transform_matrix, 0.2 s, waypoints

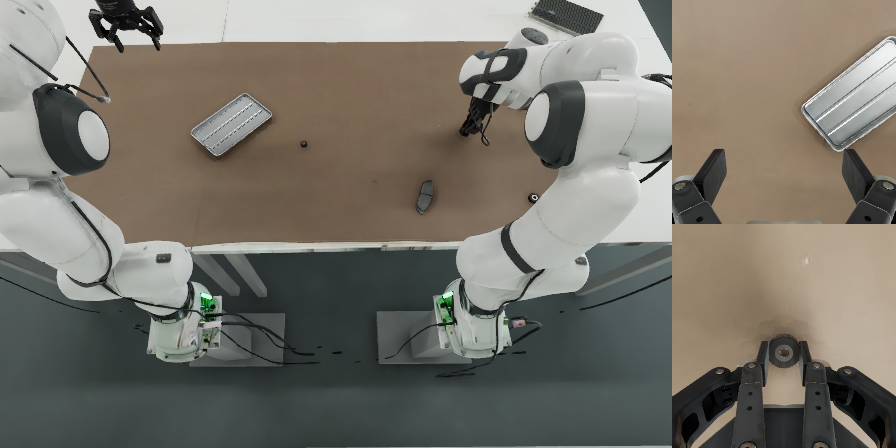R 511 -442 30, 2 15 -99, 97 -25 -1, 30. L 563 463 292, -1 3 -100, 9 -100 -3, 87. Camera -238 -21 957, 42 -1 -91, -2 -100 0
right matrix: 0.248 0.968 0.024 0.511 0.958 -0.249 0.145 -0.442 0.147 -0.013 -0.989 0.030; gripper: 0.030
left matrix: 0.996 0.093 -0.010 0.563 0.093 -0.995 0.025 0.463 -0.008 -0.026 -1.000 0.292; gripper: 0.087

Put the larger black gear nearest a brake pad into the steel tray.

right matrix: 0.263 0.964 0.041 0.514 0.953 -0.266 0.145 -0.412 0.151 0.001 -0.989 0.079; gripper: 0.000
